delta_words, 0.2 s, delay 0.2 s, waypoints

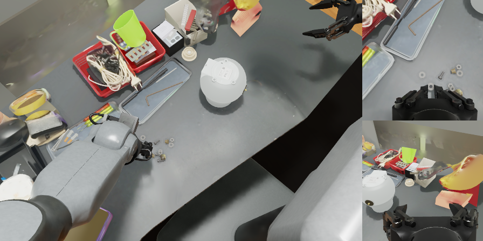R 352 753 598, -76 58 28, 33 -3 94, 89. L -109 936 294, 12 94 32, 95 -2 -31, 15. Camera 973, 0 93 37, 100 0 0

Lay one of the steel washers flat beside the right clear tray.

L left 47 down 15 away 14 cw 23 tipleft 1 close 5
